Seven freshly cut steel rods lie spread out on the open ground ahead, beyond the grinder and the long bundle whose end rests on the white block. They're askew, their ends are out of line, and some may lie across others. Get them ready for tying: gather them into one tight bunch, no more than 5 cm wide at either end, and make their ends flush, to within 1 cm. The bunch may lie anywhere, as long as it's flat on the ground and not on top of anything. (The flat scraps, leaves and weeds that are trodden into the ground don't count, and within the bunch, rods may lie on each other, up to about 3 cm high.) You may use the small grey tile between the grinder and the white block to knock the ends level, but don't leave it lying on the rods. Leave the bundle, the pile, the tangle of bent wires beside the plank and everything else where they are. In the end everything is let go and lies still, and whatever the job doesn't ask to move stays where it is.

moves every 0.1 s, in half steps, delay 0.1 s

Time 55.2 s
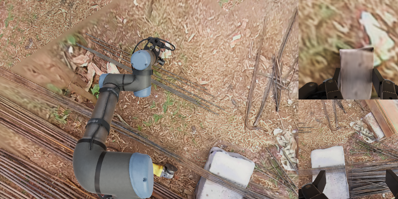C585 R603637133521588542589500455088 L487759312515595528588500453049

L463500427
L462500430
L468500438
L471502445
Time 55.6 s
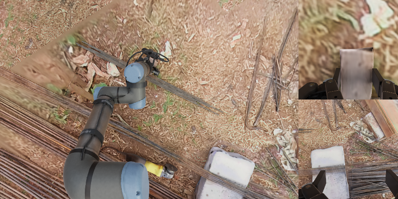C585 R603637133521588542589500455088 L480759299515595529588500453049

L479496461
L485490474
L502474486500496500490
L515464486497494499490
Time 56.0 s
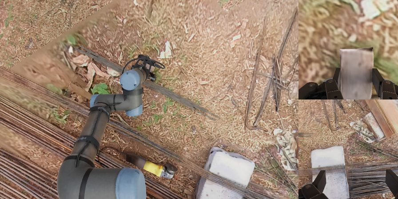C585 R603637133521588542589500455088 L478758294515595529589500454049

L546460471493482499490
L569464458489474496490
L599476434485458496490
L613488421482452495490
